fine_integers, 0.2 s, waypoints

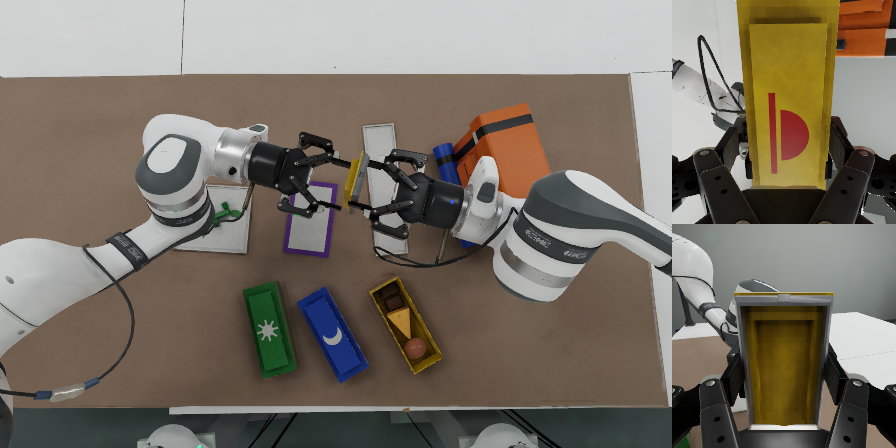R 589 -41 292, 27 96 0, 96 -27 0, 68. L 591 -21 254, -29 -96 0, 96 -29 2, 74. Camera 450 -11 870, 12 1 -99, -1 -100 -1
58925,-4070,29156,-14083,-10660,-14139,6846,59123,-2149,25355,14234,10408,-14104,7392

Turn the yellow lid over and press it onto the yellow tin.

58919,-4068,29215,-14050,-10635,-14154,2860,59553,-2288,25333,14167,10503,-13999,7406
